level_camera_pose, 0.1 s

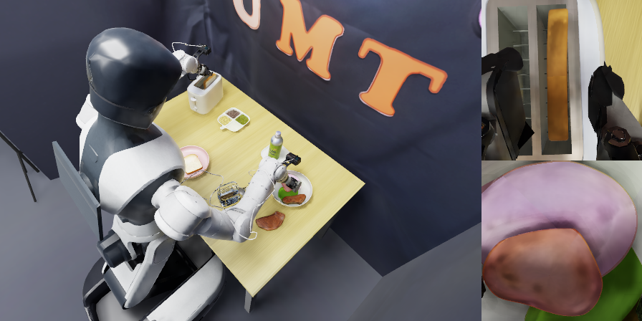R 251 1232 743, 47 85 25, 71 -20 -67, 96. L -179 1025 1332, 38 71 60, 84 0 -54, 35. Camera 1256, 0 81 58, 100 0 0
R563808436547585525571480433096 L455756583538571560584500446035

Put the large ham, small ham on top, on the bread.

R564808434549585522569478431096
